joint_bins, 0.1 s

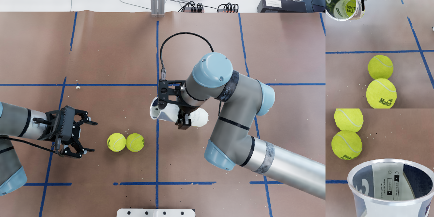R joints 32 -55 98 -83 115 -19, 428 -82 115, 0 18 -98, 100 -2 0, 74. L joints -33 -99 -99 -155 -122 5, 348 199 112, -1 -62 -79, -100 2 0, 87. Camera 186 -20 807, 35 -1 -94, -2 -100 1

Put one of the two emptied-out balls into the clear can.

128 128 128 128 128 128 100 130 126 131 127 130 128 254
